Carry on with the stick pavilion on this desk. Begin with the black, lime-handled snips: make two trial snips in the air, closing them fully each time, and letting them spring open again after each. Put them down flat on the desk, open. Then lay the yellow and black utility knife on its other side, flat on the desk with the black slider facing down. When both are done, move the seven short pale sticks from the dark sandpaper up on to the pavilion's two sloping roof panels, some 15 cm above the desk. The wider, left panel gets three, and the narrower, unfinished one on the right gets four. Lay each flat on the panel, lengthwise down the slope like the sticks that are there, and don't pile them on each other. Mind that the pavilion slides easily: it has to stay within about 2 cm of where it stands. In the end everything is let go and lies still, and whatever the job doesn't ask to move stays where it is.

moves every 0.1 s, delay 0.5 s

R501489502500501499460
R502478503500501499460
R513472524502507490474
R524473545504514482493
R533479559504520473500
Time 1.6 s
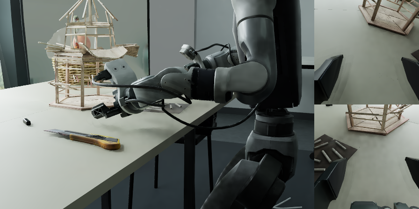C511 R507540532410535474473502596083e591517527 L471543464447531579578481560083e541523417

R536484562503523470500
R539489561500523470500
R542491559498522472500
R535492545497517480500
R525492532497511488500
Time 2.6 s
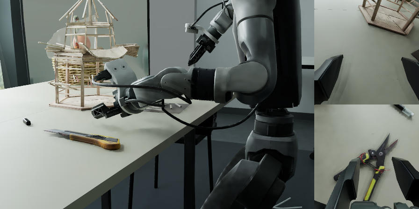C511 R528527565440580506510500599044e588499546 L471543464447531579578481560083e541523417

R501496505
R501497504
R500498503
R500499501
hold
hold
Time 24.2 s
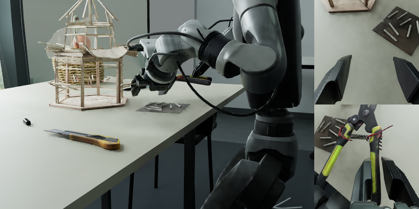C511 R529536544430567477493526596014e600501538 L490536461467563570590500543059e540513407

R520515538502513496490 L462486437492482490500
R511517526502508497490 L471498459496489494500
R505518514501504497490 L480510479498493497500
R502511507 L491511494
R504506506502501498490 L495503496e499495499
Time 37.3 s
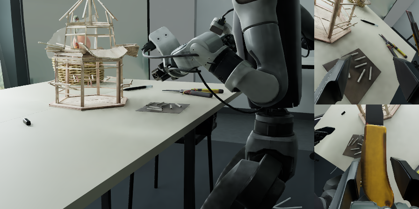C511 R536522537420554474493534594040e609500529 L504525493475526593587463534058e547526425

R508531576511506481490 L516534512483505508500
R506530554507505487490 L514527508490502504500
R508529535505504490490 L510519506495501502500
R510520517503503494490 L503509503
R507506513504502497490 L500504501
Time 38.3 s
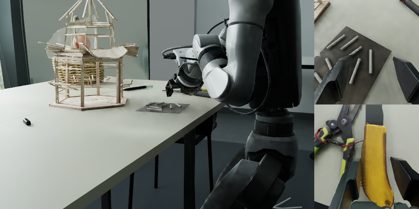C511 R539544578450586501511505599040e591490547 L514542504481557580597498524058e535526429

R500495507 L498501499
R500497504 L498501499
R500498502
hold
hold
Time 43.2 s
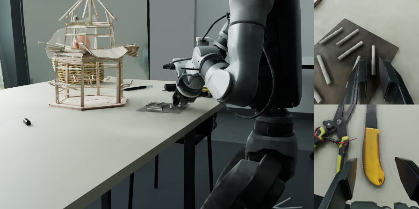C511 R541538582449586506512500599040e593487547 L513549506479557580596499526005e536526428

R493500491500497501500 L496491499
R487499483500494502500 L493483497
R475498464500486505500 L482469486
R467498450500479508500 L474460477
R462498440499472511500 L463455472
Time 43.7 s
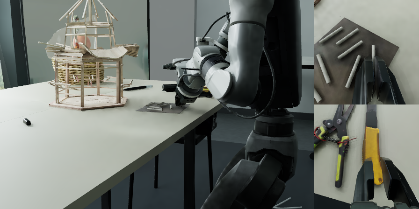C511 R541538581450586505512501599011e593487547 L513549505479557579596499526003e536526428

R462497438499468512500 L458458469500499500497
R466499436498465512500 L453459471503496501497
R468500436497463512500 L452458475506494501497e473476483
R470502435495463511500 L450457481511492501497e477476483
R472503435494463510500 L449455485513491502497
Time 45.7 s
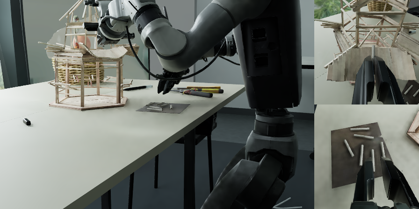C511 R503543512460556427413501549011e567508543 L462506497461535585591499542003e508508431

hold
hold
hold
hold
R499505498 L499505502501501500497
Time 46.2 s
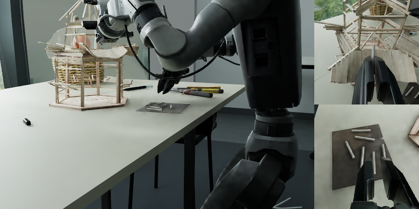C511 R503543511461556426412500547011e567508542 L461505497460534585590499543003e508508431

R498510496 L497510504
R497514495 L497515505
R497516497 L498519506500502500497
R498513498 L500516505
R499510500 L501512504
R500505500 L502507503
R500502500 L502504502
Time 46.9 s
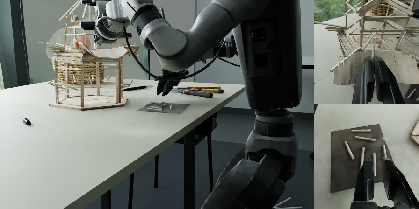C511 R502545509461555426412501547011e566509541 L460507497459533585590500543003e508509431

L502504501
L503503501
L503503501
L502502501
L502501501
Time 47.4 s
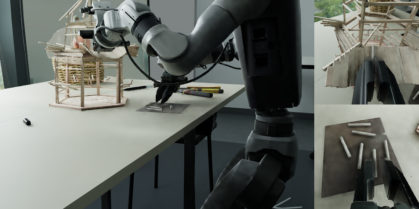C511 R502549509461556427412500547011e565511540 L459510498460532586591500542003e509510431

hold
hold
hold
R500500500500500500489 L500500500500500499514
R500500500500500500489 L500500500500500500508
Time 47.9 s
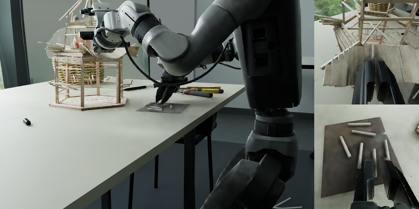C511 R502549509461556427412500547011e565511540 L460511498461533586591500542003e509510431

L500500500500500500505
hold
R502488503500501500500 L504493492
R504477505500503500497 L508486484
R507453511496516502497 L524493468497495498500
R510437514492529505497 L538503458495490497500
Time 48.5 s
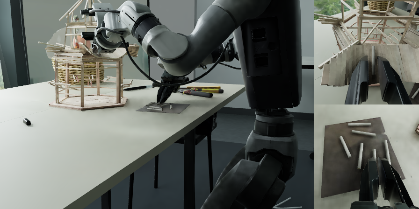C511 R502549509461556427412500547003e565510540 L460511498461533586591499542011e510510431

R508425515489540508497 L549526465492484496500
R502419513489544512497 L550539478490481496500
R485423511492546513497 L547553500489479494500
R474431509494546512497 L540558512487478493500
R458458502496540508497 L539557524488482494500e546519523
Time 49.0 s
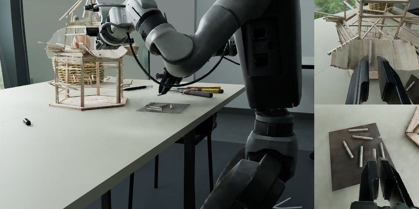C511 R505538513449554434421500561003e570508543 L467511490458537583589498546011e515514429

R450486499497533504497 L539553530490486495500e540510513
R454508500499520499497 L536537528495494497500
R464517502501510496497 L531524522498498498500
R481514507502505497497 L519511511
R491508502 L512506506
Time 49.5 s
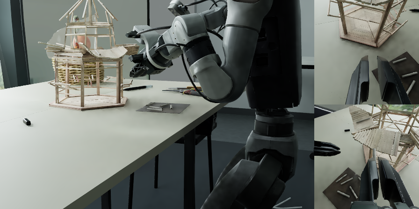C511 R494504516407529477476501597003e571510540 L486532489440552560569497572011e534527434

R498504500 L507503504
R500503500 L506503502
R500503500 L506503502
R500503500 L506503502
R500502500 L505502502
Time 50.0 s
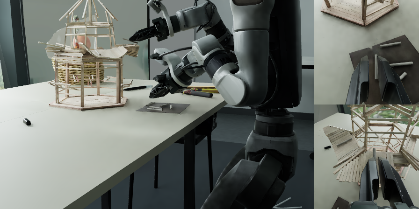C511 R480506516405530494494501600003e555513534 L496542495437556554565500576011e543529436

L503502501
L502501501
hold
hold
hold
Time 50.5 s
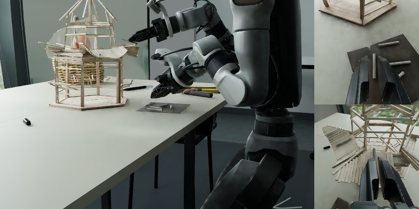C511 R480506516405530495495501600003e555513534 L497542496437556554565500576011e544529436

hold
R498504500 L500504500500500500505
R496507499500501499497 L500507500500500500505
R495511499 L500511500
R494512499 L500513500
R495511500501501500497 L500512500
R496509500 L500510500
R498506500 L500506500
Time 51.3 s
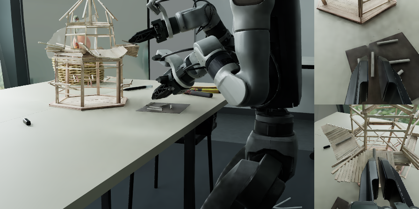C511 R480508516405531495495501600003e556513534 L497544496438557553565500576015e544529436

R499504500 L499504500
hold
hold
hold
hold
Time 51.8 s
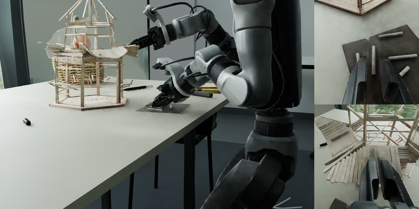C511 R478513515405532496496501600003e557515533 L498549496438557553565500576015e545529433

hold
hold
hold
R500499500500501500514 L500500500500500500484
R500499500500501500508 L500500500500500500484
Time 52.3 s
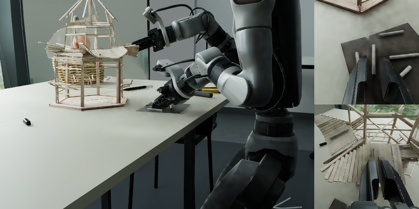C511 R478513515405532496496501600003e557515532 L497549496438557554565500576015e545528433

R500499499500500500505 L500500500500500500494
hold
hold
hold
R510492500 L495489498
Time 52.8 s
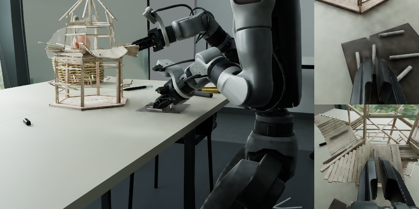C511 R478513515405532496497501600012e557515533 L497549496438557554565500576003e545528433

R519486501 L491479496501501501497
R537500513 L480457488504506503497
R549521526 L472442481506511505497
R543538524501481496500 L466433476508517508497
R526537514502462495500 L465434474509520508497
R511538498506446491500 L461435478510521508497e448459456
R507542483507440488500 L458432486513521506497e454452460
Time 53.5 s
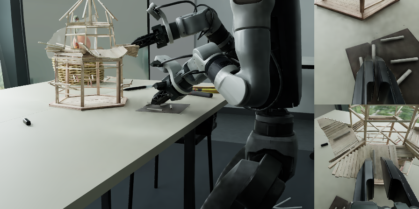C511 R484511516405532496496501600011e562514535 L494543495438555556567500575003e540527432

R504544470510441487500 L455446510513517503497
R505548467512446487500 L454459531513513502497
R505546475509464490500 L464484534507506501497
R505541488506482493500 L474501526
R505526499503495496500 L487504513
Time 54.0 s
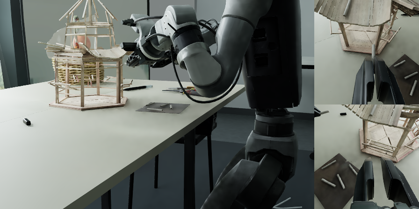C511 R496527519425543449444499583011e575508542 L478515486452541577586504551003e521518426

R501510501 L491499504
R500502503 L494495499
L495492498
L495492498
L495492498
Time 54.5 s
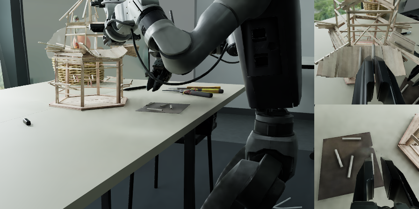C511 R496543509463556426411501545011e559507542 L466507498462532587592499540003e510509427

L496493498
L498495499
L499497500
hold
hold
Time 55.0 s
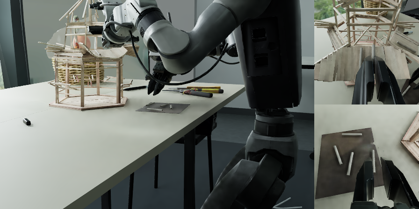C511 R496543510463556426411501545011e559507541 L465507498462532587591499541003e509509428

hold
hold
R498503497 L499504502
R497508494 L499509505
R497512493 L498513506
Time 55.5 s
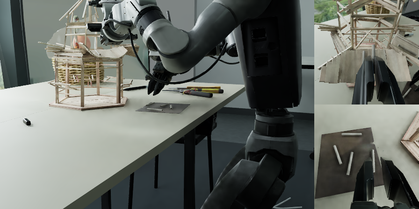C511 R496543510463556426411500545011e558507541 L464506498461531587591500541003e509509428

R498515493 L498516506
R499513495 L499514503
R500511497 L500511502
R501506498 L500507500
R501504498 L500504501
R501502498 L501503500
R501502497 L501503500
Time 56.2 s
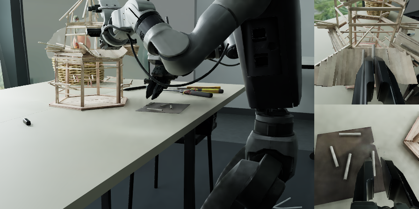C511 R495547508463556426411500545011e557509539 L463510500461530587591499542003e510510429

R501502497 L501503500
R501502497 L501503500
R501501498 L501502500
hold
hold
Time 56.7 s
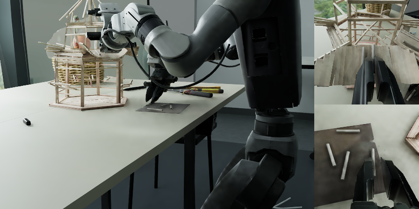C511 R495548508463556426411500545011e557509539 L463511500461531587591499542003e510510429

hold
hold
hold
R500501500
R500502500
R500502500
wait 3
R500500501500499500488 L500500500500500500514
R501500501500499500488 L500500500500500500508
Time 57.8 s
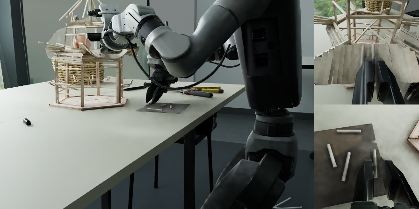C511 R495549507463556426410501545011e557509538 L463512500461531587591500542003e510511429

L500500500500500500505
hold
R502489503500501500500 L504493492
R503477506500503500497 L508486483
R509455512496517503497 L522487465497492498500
